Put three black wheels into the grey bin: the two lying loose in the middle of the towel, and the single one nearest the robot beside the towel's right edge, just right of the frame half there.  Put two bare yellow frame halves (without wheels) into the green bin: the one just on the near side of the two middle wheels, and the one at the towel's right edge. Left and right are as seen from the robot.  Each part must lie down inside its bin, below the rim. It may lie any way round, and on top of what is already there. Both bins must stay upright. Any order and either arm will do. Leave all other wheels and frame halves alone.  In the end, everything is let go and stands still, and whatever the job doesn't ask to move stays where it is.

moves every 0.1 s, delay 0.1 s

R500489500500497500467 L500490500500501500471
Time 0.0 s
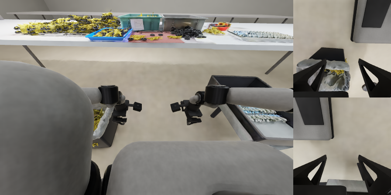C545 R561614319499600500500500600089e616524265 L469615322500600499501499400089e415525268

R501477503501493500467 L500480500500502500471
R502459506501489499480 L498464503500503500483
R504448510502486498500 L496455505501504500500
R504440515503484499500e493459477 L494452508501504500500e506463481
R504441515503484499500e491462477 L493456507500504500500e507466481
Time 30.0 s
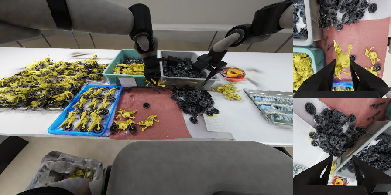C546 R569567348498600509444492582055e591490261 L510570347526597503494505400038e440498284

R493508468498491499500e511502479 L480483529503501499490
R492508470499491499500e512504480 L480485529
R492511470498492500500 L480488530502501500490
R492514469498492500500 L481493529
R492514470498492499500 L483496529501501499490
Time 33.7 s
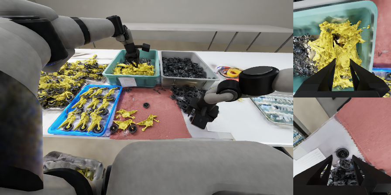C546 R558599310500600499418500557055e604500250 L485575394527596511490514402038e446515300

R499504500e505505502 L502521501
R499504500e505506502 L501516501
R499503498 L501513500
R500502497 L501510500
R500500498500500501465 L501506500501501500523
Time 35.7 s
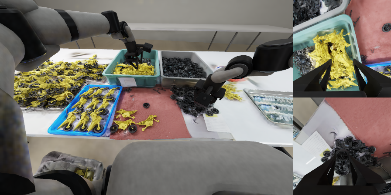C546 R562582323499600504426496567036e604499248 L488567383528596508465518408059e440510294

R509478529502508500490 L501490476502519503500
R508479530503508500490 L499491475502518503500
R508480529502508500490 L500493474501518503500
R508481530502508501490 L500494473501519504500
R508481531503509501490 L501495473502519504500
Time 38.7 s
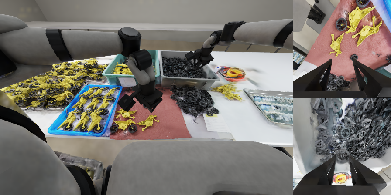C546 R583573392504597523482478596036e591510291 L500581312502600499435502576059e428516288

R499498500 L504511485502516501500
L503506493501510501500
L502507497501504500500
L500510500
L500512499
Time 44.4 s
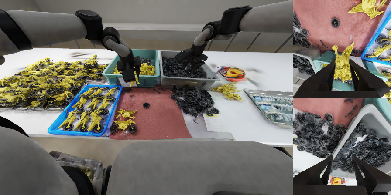C546 R557565367500599513456488589055e595500278 L484568352517597518403519486037e423510277

R474497479497493500500 L497485530502481495490
R473499479497494499500 L499485531502482495490
R472502479497495499500 L501486532503482495490
R470503480498495500500 L501488530503482495490
R468505481498494500500 L503490530502482495490
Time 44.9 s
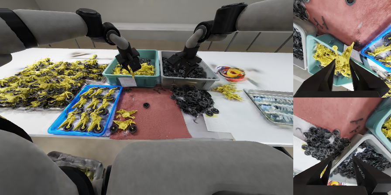C546 R544566356500600508448493585055e593498277 L481565367516595526415527455037e425510280

R469506482498495500500 L504491530502481494490
R468507483498495500500 L506493530502482494490
R468509484498495500500 L507495529502482494490
R468510485499495500500 L508497529502482494490
R468512485499495500500 L510498529502482494490
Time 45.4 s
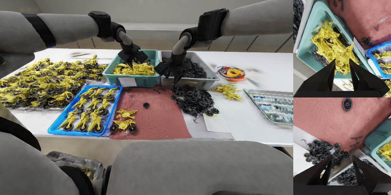C546 R530570348500600505441496580055e590497280 L481564382512593533437533429037e429512286

R468512485498495500500 L510498529502482494490
R468513485498495500500 L510498529503482494490
R468513485498495500500 L511497530503482494490
R468514484497495500500e488508518 L511496531503482494490
R468515484498496500500e487509519 L510496529503484494490
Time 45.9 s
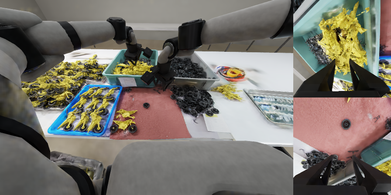C546 R515576341500600503435498576055e584498286 L483566395507592538468538413037e436516295

R468514485498495500500 L509497526504486495490
R471514487499495500500 L507496520504490497490
R476514490499496500500 L506495515503493498490
R482512493499497500500 L504493512503495498490
R489513495 L502493508502498498490
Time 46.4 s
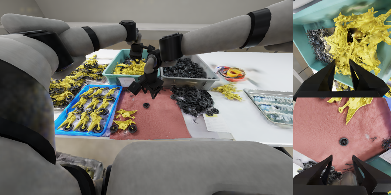C546 R503583334500600499430501571055e578502293 L485568404503591540487540409037e444519302

R494513499 L501494505
R497512501 L499493504
R497509501 L500493504
R497506501 L500493504
R498505501 L500495503
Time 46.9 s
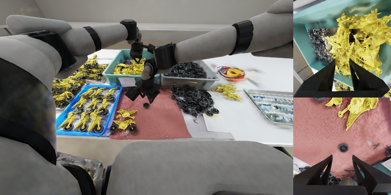C546 R500589332500600498429501570055e575505296 L486567405504591541489541409037e445520303

R498505502 L500497502
R498505502 L500497502
R499505502 L500498501
R499505501
R499503502
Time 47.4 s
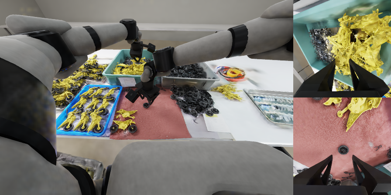C546 R500591332500600498429501570055e575506297 L486566405504591542489542410037e445520303

R498501502
R499500502
R499500502
R499500502
R499500502
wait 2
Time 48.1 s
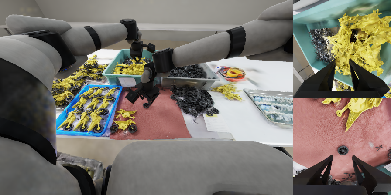C546 R500592332500600499429501570055e575507298 L486566405504591542489542410037e445520303

hold
R500507501
R500515502
R500517500 L500511506
R499513500 L499523512
R499507500 L501531508
R500505500 L503530501
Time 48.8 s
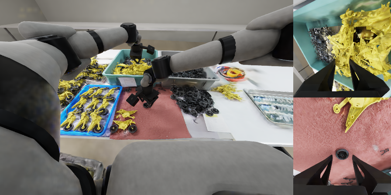C546 R500599333500600499429501570055e574510300 L485573409504591542490542410037e447523304

R500503500 L503519499
R500503500 L501514499
L501512498
L502510497
R500501500500500500465 L502506498500500501524
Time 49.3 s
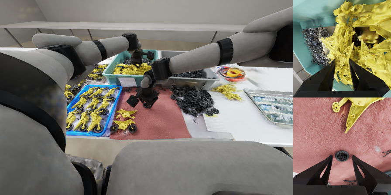C546 R500600333500600499429501570055e573510300 L485579409505590542490543410037e447527305

R500501500500500500465 L502503498500500501524
R501501498499500500478 L502502498499500500519
R501500498499500500485 L503502497
R501500498499500500485 L503502497
R501500498499500500485 L503502497
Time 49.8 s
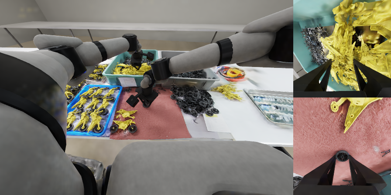C546 R499600334499600500429500570036e574510300 L485579409504590543490543410059e447526305

L502502497
R501486499 L502489495
R501471500 L502475493
R506460508502502501490 L499460489
R509457517504503501490 L493449489
R516464520503505501490 L489449486
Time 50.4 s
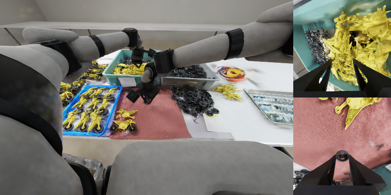C546 R502590335500600499431501572036e576506297 L486569405505591542489542410059e445522303

R517468520503505501490 L487453484
R519469523504506501490 L485458484
R518469523504506501490 L485461485
R517468523504506502490 L489469488
R518468522503506502490 L492475491
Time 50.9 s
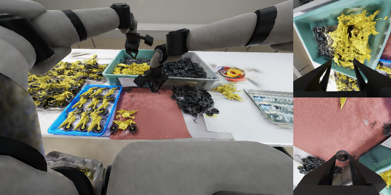C546 R511578345500600503438498578036e581502291 L481553398504591542489542410059e440513297

R520471523503506502490 L496484495
R520473524504505501490 L498490497
R521477525504505501490 L500493498
R522478527504506501490e508501497 L500494499
R524482528505507501490e508503498 L500493499
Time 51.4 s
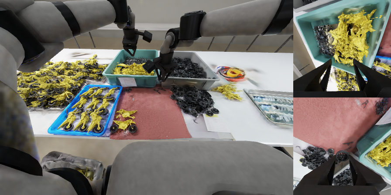C546 R522568356499600506446494584036e584500288 L480551397504591542489542410059e438511295

R525487528505507502490 L500493499
R526493527504508501490 L500494499
R525492529505508501490 L499496500
R523494529505508501490
R523496529505508502490
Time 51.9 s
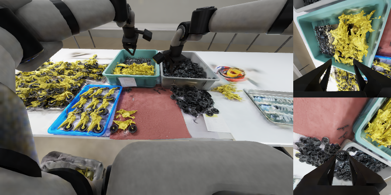C546 R534566367499599511457490590036e587502289 L480549397504591542489542410059e438511295

R524500529505507502490
R523501529505506501490
R522502528505506501490
R521502528505507502490
R518502527504506502490
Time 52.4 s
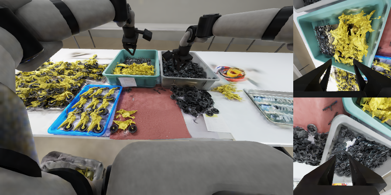C546 R547570380500599516470484594036e588507291 L480549397504591542489542410059e438511295

R516501524504505501490
R511499519504503501490
R507497516503502501490
R506495515503502501490
R506496512503502500490
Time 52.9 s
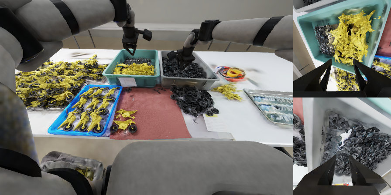C546 R556573390500598519479481596036e587511295 L480549397504591542489542410059e438511295

R504496510503501500490
R502494510503500501490
R501493509503500501490
R501493508503501500490
R500494508
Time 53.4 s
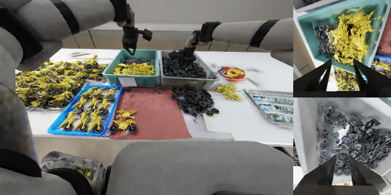C546 R559574392500598520481480596036e586512296 L480549397504591542489542410059e438511295

R500494508
R501493508503501501490
R501493507503500501490
R499492506
R498492505
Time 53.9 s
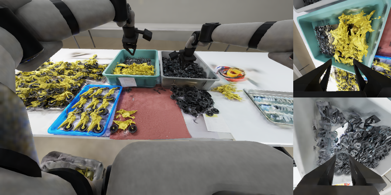C546 R560575394501598521483480596036e586513297 L480549397504591542489542410059e438511295

R498492504
R497492504
R498492504
R498493503
R499496502
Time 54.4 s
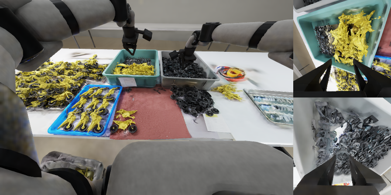C546 R560574394500598522482478596036e586513297 L480549397504591542489542410059e438511295

R499497501
R499498501
hold
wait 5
R501511506
R501523511
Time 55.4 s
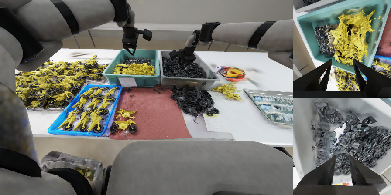C546 R559573395500597523482477596036e586513297 L480549397504591542489542410059e438511295

R499530507
R497531500
R498522498
R501516498
R500510499
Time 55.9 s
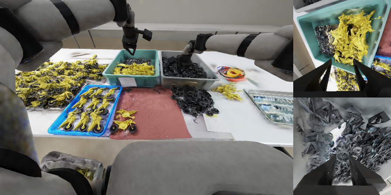C546 R559584398500597524482477596036e585518300 L480549397504591542489542410059e438511295

R501509498
R499506498499501499521
R500504498499501499521
R500502499499500500517
R501501499
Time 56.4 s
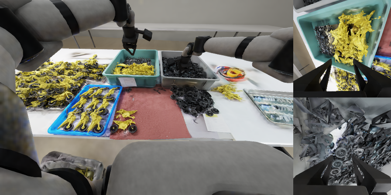C546 R559586398500597523482477596055e584519301 L480549397504591542489542410059e438511295

R502502498
R500501498
hold
R501487497
R501474494
R501460490
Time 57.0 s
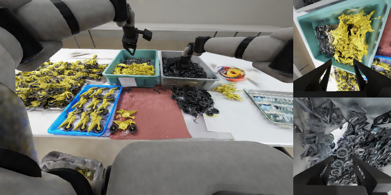C546 R559585396500598522482479596055e585517299 L480549397504591542489542410059e438511295

R504451489
R510452486
R513456483
R515462483
R513467484
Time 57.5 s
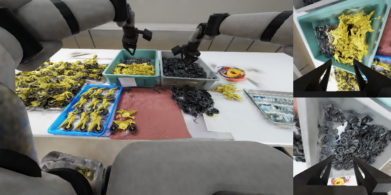C546 R562565391500597523482478596055e588509293 L480549397504591542489542410059e438511295

R509475487
R506481489
R503490493
R501495497
R499499498
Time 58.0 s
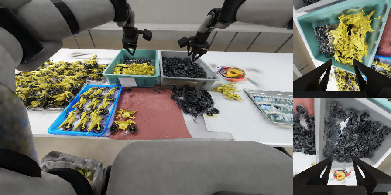C546 R566556387500597523483477596055e591504287 L480549397504591542489542410059e438511295

R499499498
R498499498
R499499498
hold
hold
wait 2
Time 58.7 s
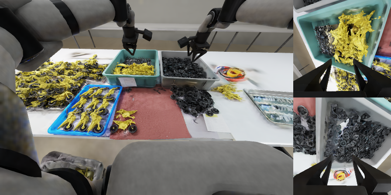C546 R566556386500597523483478596055e591504287 L480549397504591542489542410059e438511295

hold
hold
hold
hold
hold
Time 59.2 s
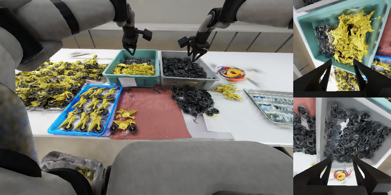C546 R566556386500597523483478596055e591504287 L480549397504591542489542410059e438511295

hold
hold
hold
hold
hold
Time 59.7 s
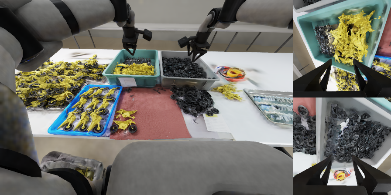C546 R566556386500597523483478596055e591504287 L480549397504591542489542410059e438511295

done
